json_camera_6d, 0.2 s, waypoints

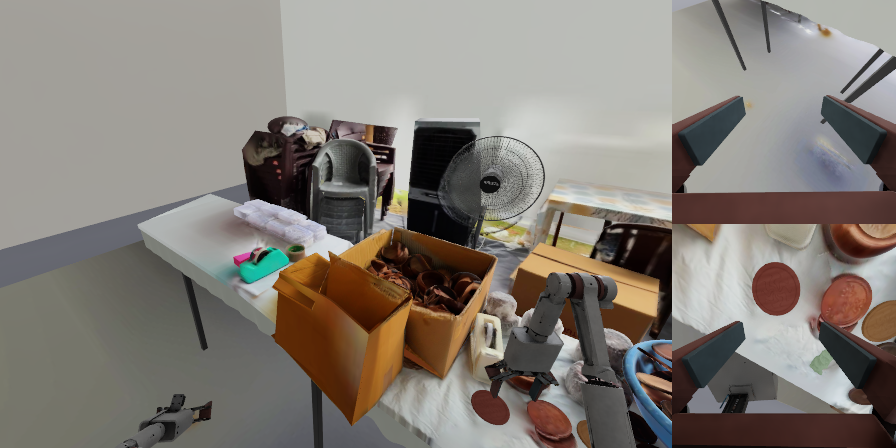R 408 397 672, -1 90 43, 100 4 -7, 78. L -404 523 838, 0 29 96, 100 -2 1, 78. Base. Head 0 24. Camera 746, 0 -91 -42
{"right": {"position": [0.408, 0.397, 0.672], "rotation": [0.084, -0.429, 0.899, 0.996, 0.041, -0.073], "gripper": 0.078}, "left": {"position": [-0.404, 0.523, 0.838], "rotation": [-0.026, -0.958, 0.285, 1.000, -0.024, 0.012], "gripper": 0.078}, "base": [0.000, 0.000, 0.000], "head": [0.000, 0.427]}

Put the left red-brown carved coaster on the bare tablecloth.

{"right": {"position": [0.407, 0.397, 0.672], "rotation": [0.082, -0.430, 0.899, 0.997, 0.041, -0.072], "gripper": 0.078}, "left": {"position": [-0.404, 0.523, 0.838], "rotation": [-0.027, -0.958, 0.285, 1.000, -0.025, 0.012], "gripper": 0.078}, "base": [0.010, 0.003, 0.015], "head": [0.000, 0.427]}
